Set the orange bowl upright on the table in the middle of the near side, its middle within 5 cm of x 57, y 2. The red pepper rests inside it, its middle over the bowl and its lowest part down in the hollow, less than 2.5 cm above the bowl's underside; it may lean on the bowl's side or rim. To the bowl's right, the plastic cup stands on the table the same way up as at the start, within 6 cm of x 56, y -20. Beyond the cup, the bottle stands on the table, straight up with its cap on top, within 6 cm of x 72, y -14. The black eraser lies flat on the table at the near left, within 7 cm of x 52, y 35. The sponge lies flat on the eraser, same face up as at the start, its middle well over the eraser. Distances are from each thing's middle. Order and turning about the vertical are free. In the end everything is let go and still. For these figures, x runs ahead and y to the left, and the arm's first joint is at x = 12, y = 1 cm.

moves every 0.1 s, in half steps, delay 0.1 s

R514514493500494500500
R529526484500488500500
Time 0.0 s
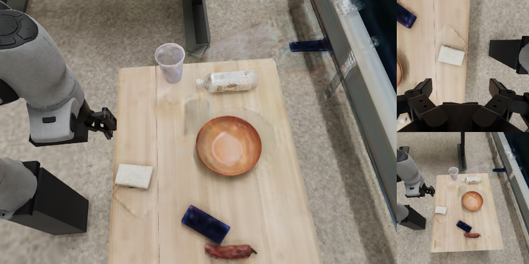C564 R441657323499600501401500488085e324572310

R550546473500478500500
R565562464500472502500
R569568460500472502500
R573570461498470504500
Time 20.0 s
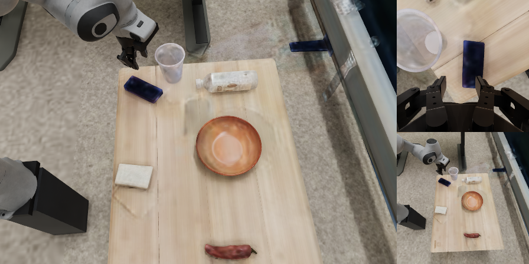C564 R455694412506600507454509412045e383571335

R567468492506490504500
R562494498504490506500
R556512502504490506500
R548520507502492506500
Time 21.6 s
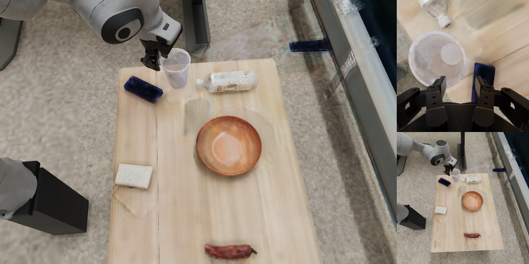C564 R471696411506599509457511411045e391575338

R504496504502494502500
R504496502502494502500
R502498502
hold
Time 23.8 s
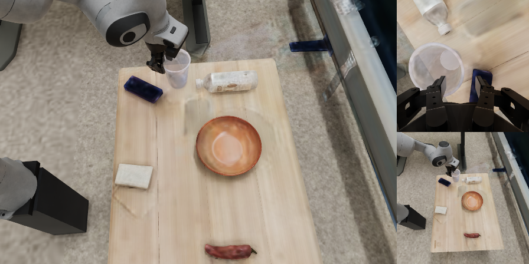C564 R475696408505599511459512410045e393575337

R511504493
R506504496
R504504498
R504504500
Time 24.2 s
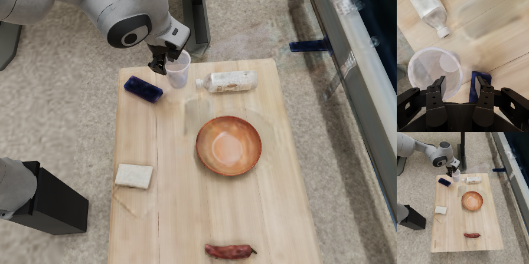C564 R476696406505599511459512410045e393575336

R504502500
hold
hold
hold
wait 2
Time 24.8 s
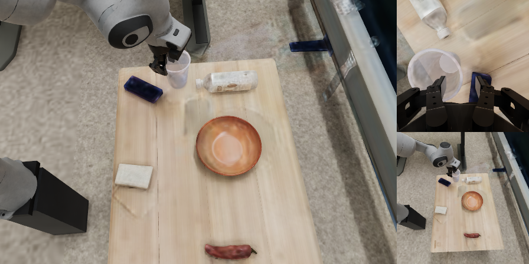C564 R477696406505599511459512410045e394575336

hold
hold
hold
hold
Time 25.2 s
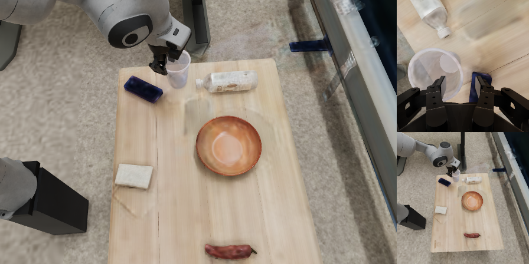C564 R477696407505599511459512410045e394575337

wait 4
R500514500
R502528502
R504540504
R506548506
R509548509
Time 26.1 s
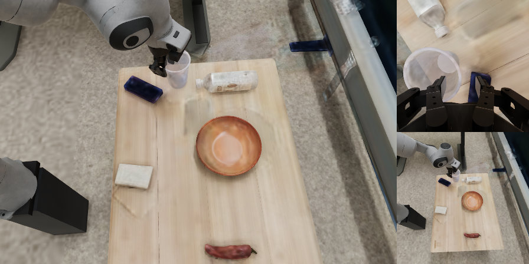C564 R476699406504599510459511410045e395576337

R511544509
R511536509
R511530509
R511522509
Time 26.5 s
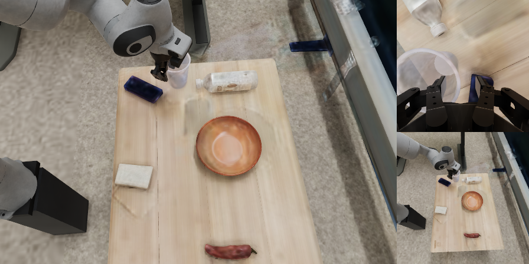C564 R476705407503599510458510410045e398578339

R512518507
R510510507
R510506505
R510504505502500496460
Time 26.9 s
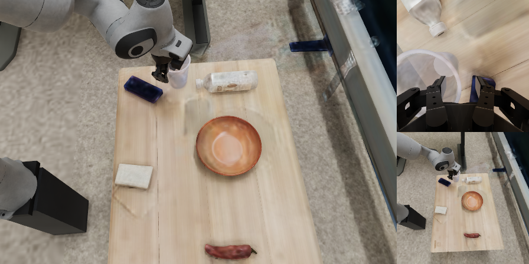C564 R477707407503599510458510410045e399579340

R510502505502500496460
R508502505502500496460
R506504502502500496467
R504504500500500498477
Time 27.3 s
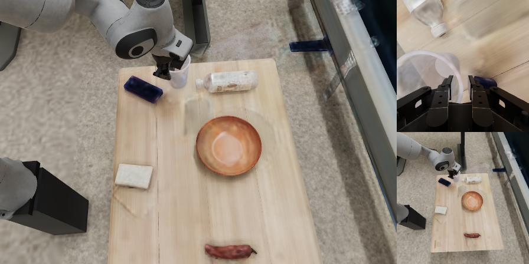C564 R477707408504599511458511410018e399580340

R502502498500500498487
R500502498500500500494
R498502496498500500494
R498504496498500500494
R498504496
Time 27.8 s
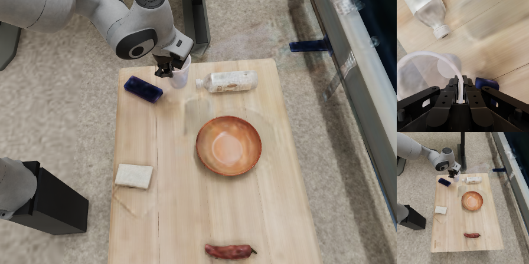C564 R478707408505599511459512410006e400580340

R496504496
R496504496
R496504496
R496492496
R496480496
R496458496
R496436496
R496420498
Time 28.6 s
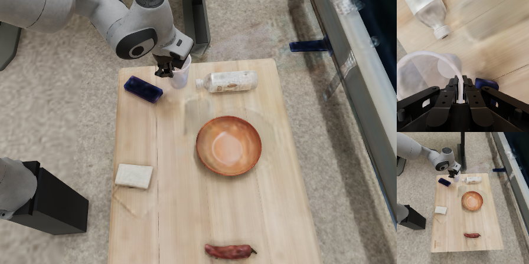C564 R478707408505599511459512410006e399579340

R496410500
R494424500
R492444499
R490462499
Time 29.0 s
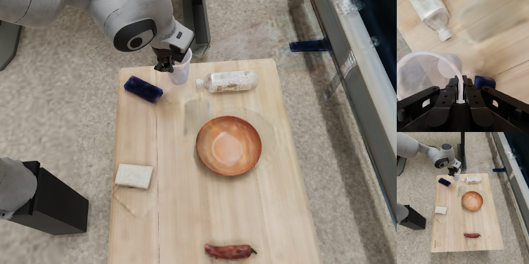C564 R479699408506599511459512410006e396577338

R490474501
R490478501
R492478501
R494480502
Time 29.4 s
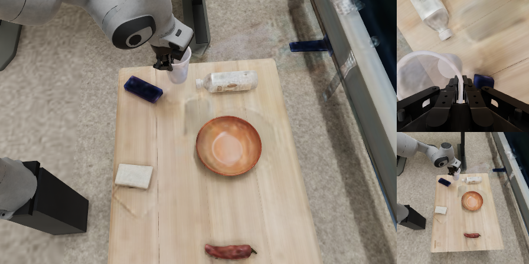C564 R478697407505599510459511410006e395576337

R496486502
R498494502
hold
R498506500
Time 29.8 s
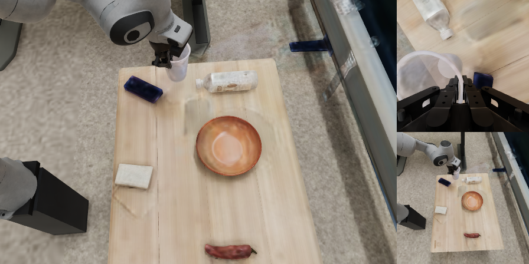C564 R478694408505599510459512410006e394575337

R500506500
R500506500
R500506500
R500506500
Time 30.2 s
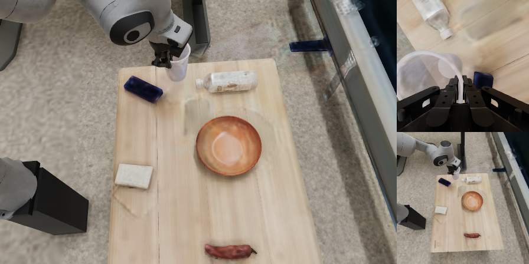C564 R478695407505599511458512410006e394575337

R500506502
R502504502
R502504502
R502502502
R504502502
R504500502
R504500502
R504500502
R501500480
R501500458
R499500428
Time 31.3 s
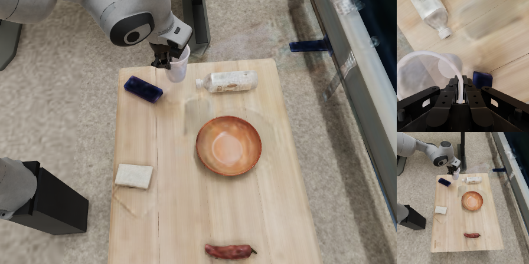C564 R477695407504599510458511410006e394575336

R494496403
R487490393
R483484389
R479482388
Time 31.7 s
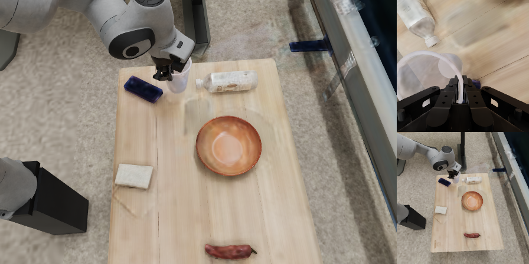C564 R479697395503599511458511410006e393574333

R477482388
R478484412
R478486414
R478486412
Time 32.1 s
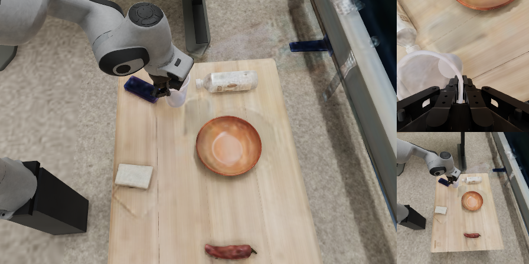C564 R478697381503599511458511410006e389571328

R478488402
R481488419
R482486415
R482486413
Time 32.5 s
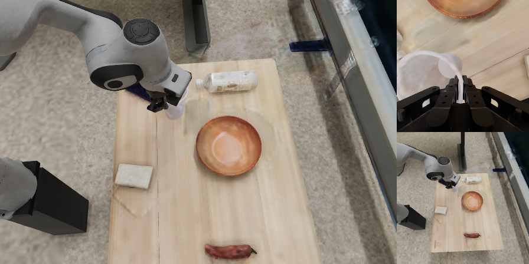C564 R477697369503599511458511410006e385569325

R480486404
R481488419
R481488417
R482488415
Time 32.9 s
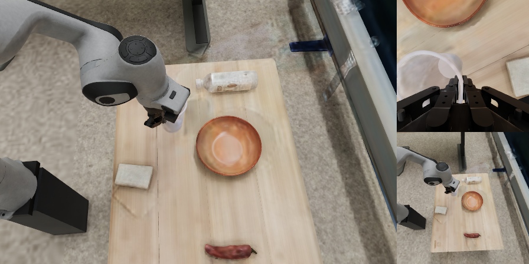C564 R476696357503599510458511410006e382568321

R480488406
R483488423
R481488421
R481488419
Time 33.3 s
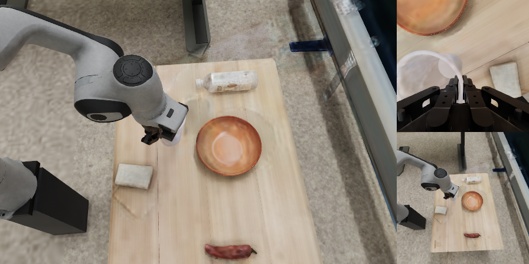C564 R475696345504599510458511410006e379567319

R480488410
R481488425
R481488423
R479488420
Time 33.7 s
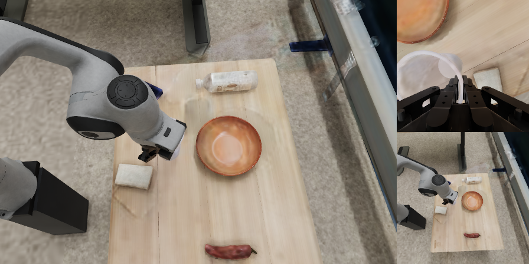C564 R475696333504599510458511410006e377566316

R480490412
R479490428
R479490424
R479490422
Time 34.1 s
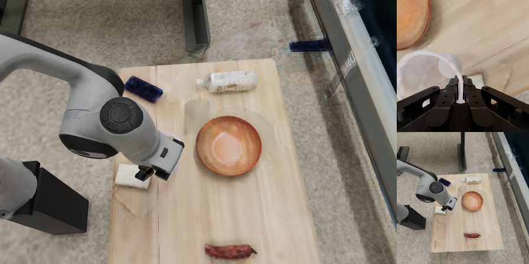C564 R474696320505599510458511410006e376566314

R478488414
R479488430
R477488426
R477488424
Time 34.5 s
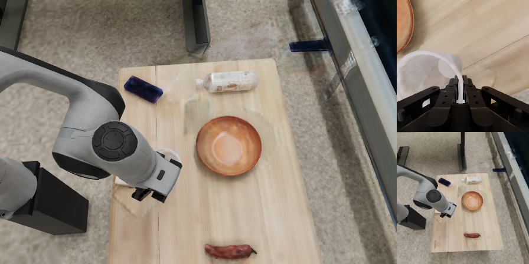C564 R474696308506599510458511410006e375566312

R475488416
R478488432
R481488429
R483488425
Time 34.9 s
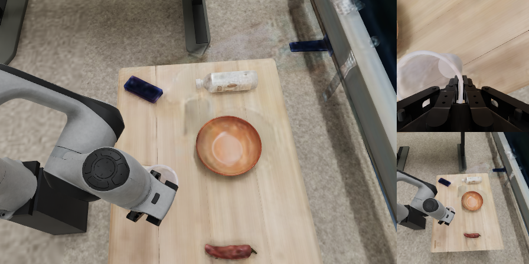C564 R472696295506599510458512410006e375566310

R486488415
R489490431
R491494427
R493500423
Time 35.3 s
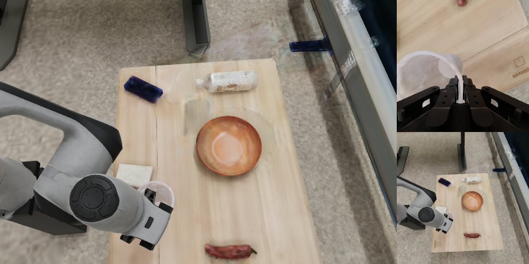C564 R470695285507599510458512410006e375566308

R494506413
R495508429
R495516427504498504494
R496520434504498504494
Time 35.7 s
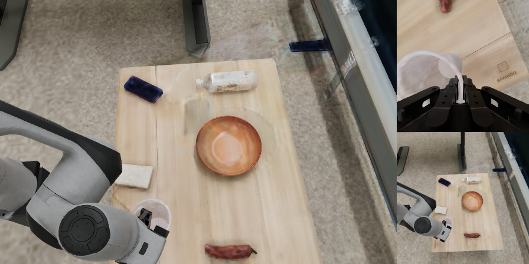C564 R469696273507599510458512410006e376566306

R498522436504498504494
R499518450
R500524464
R502528476
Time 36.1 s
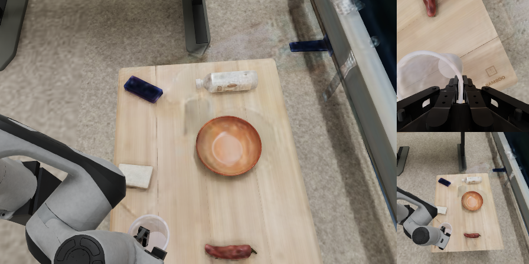C564 R468699264507599510458512410006e381567304

R503530484
R503528484
R505524484
R505522484
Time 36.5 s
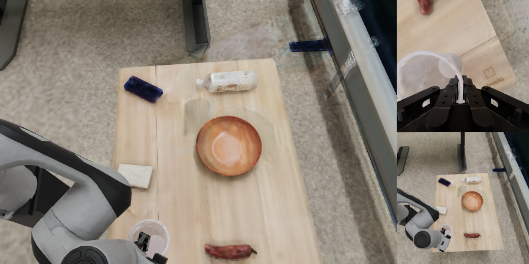C564 R468703263505599512458513410006e384569304

R507520488
R507520490
R507520492
R507514492
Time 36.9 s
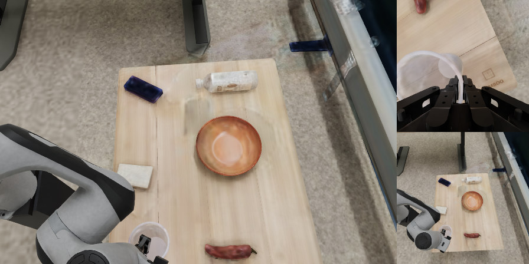C564 R467706262505599512458513410006e387570303

R506508494
R506504494
R506500496
R506500496
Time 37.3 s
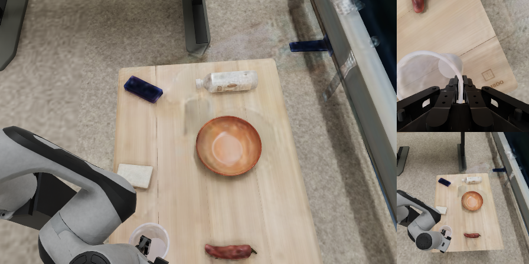C564 R467707261505599512458513410006e388570303

R506500496
R506500496
R504502498
hold
hold
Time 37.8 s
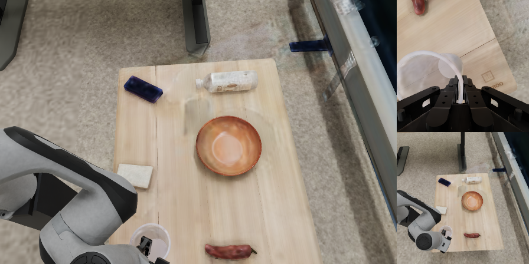C564 R468707261505599512458513410006e389570303

hold
hold
hold
R500500500500500500539
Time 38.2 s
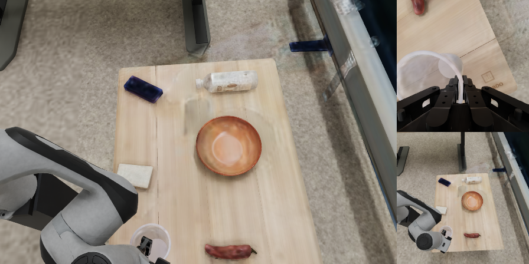C564 R468707261505599511458513410006e389570303

R500500500500500500539
R500500500500500500537
R500500500500500500528
R500500500500500500519
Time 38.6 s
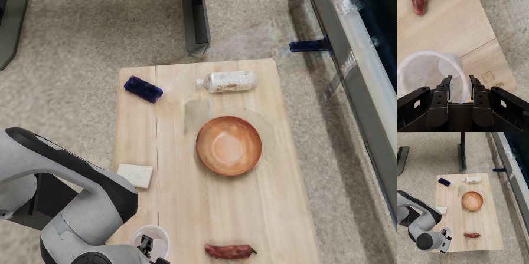C564 R468707261505599512459513410035e389570303

R500500500500500500511
hold
hold
hold
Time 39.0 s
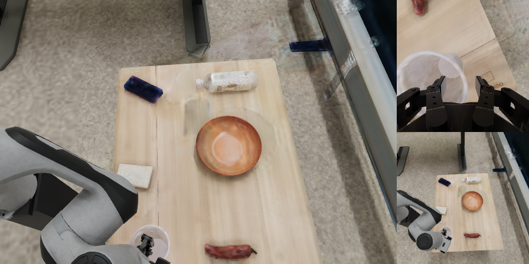C564 R468707261505599511459513410045e389570303

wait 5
R498478498
R498456494
R484424501498498500500
R467394512498496502500
R443408538498494504500
R424434561498494504500
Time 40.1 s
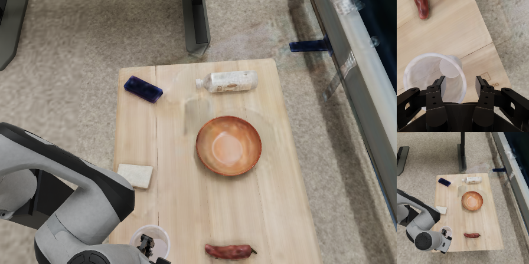C564 R469700260506599510461511408045e384569303

R409466580498494504500
R402498592498494504540
R405514598498492504540
R414522594496492502537
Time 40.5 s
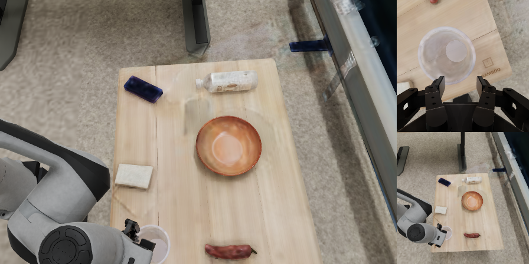C564 R460695268504600509466510407053e372565305

R437514570496496500528
R445516571496496500519
R451518575494496498510
R450524587494494500500
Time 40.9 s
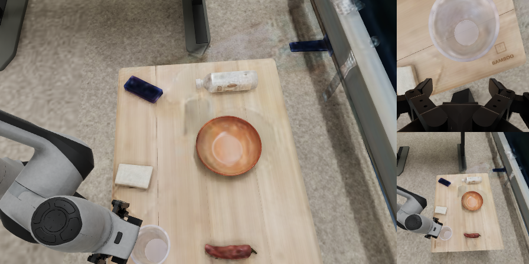C564 R452699278502600509470509405085e365564307

R455528599494494500500
R461530604494492500500
R469530604494492500500
R479528603494492500500
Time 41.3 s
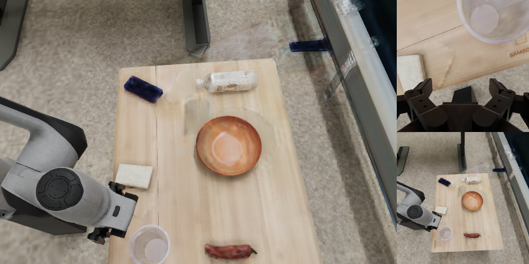C564 R448704291501600507475507403085e363564309

R489528602494492500500
R496530598494494500500
R497524570494496500500
R499532568494498502500
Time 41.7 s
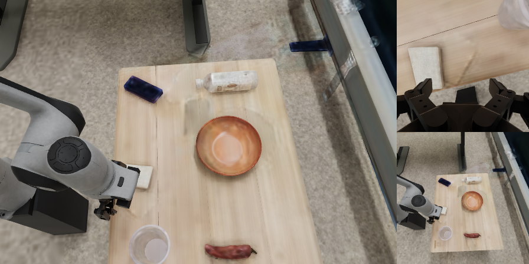C564 R448708305502600505481505402085e365564311

R503538570494496502500
R509546581494496502500
R511554579494494504500
R511558569496494504500
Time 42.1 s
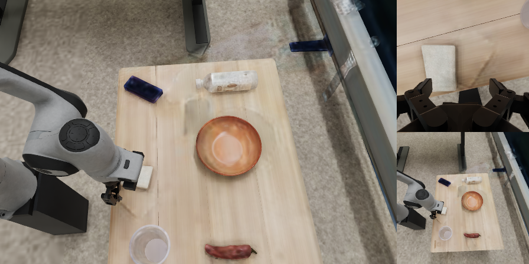C564 R449712315502600503484503401085e371565313

R510556555496496504500
R511550541
R508542531496500502500
R507536522
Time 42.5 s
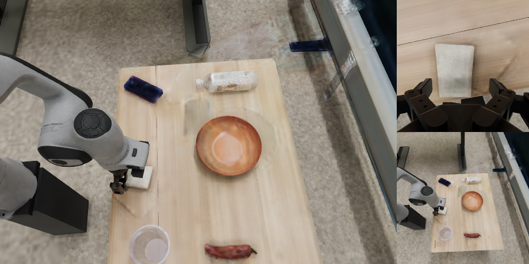C564 R450719323500600501488501401085e380567316

R503530514
R501526510
R501524508
R501524508
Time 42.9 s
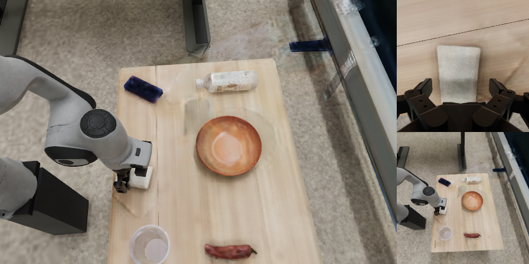C564 R451723324500600501489501401085e386569317

R499524508
R499520508
R499516508
R499508508
